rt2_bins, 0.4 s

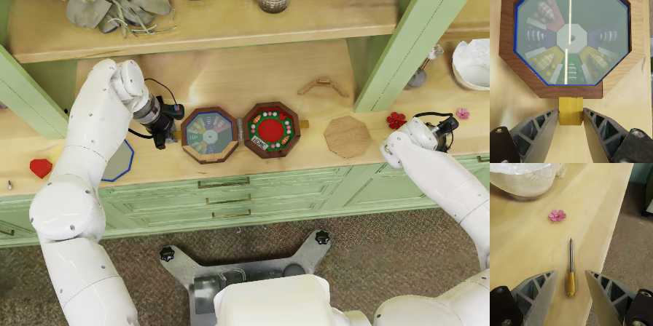R 459 -542 240, 27 -66 -70, -92 -39 0, 35. L 557 186 235, -1 -26 -97, -100 1 1, 26. Camera 89 35 1233, 34 -4 -94, -11 -99 0

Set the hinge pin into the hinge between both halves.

0 128 128 115 128 129 131 156 128 128 128 128 128 128 255
